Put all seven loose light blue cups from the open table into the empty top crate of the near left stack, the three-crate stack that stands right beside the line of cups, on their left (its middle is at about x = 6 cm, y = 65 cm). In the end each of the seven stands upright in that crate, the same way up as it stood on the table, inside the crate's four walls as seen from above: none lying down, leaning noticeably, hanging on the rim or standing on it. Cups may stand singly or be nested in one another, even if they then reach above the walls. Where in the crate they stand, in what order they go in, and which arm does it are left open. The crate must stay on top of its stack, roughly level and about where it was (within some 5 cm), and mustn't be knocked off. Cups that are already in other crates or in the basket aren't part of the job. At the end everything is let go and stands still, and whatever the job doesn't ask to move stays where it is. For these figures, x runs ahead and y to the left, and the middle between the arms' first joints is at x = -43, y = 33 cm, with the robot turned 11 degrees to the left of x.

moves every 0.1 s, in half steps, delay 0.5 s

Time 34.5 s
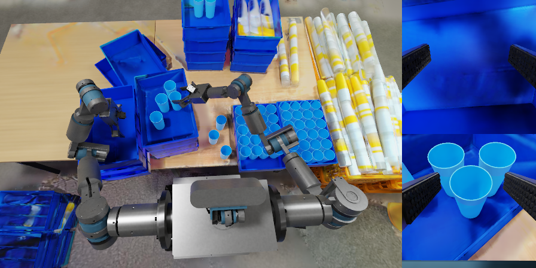C569 R466731391432564535546500589076e575723321 L403738349499600503506503400092e370705311

R611552480500522496500e551564453
R599576483498520498500e551570439
R587590485498522500500
R579600484498520498500
R573602484498518498500
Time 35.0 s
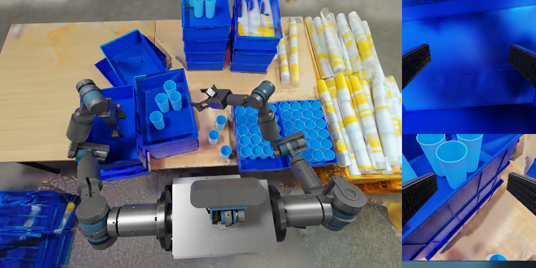C569 R491729386439565545559500580084e586731318 L403738349499600503506503400092e370705311

R573602486496520498500
R575602486496520498500
R556604493498516498500
R540606502500512498500
R516582509
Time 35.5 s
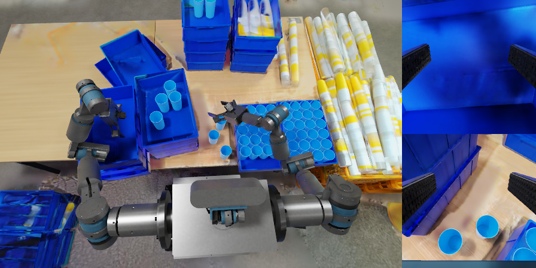C569 R515750382449566555574500568085e600748301 L403738349499600503506503400092e370705311

R499558512
R496526508
R498508500
hold
hold
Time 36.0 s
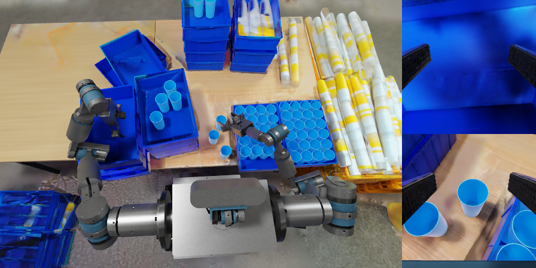C569 R529776380459568561582500557085e612758281 L403738349499600503506503400092e370705311

R496520508
R489540515
R485552517
R483552519
R487540515
R491530514
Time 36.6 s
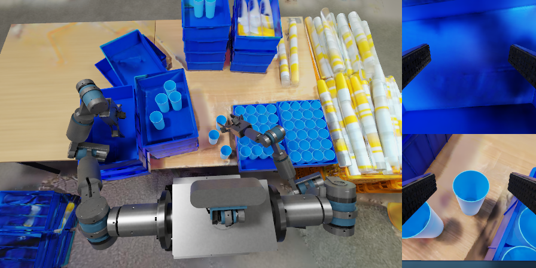C569 R529782382459568561583499556085e613758278 L403738349499600503506503400092e370705311

R494520508500500500460
R496512504500500500460
R498504502500500500460
R500500502500500500475
R500476500500500500475
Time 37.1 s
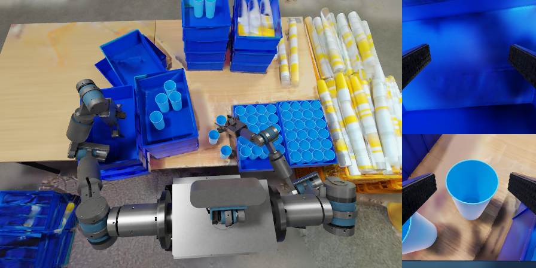C569 R526794386459568561583499556085e612759277 L403738349499600503506503400092e370705311

R500456500500500500475
R498420502
R500394500
R500392502
R500402502
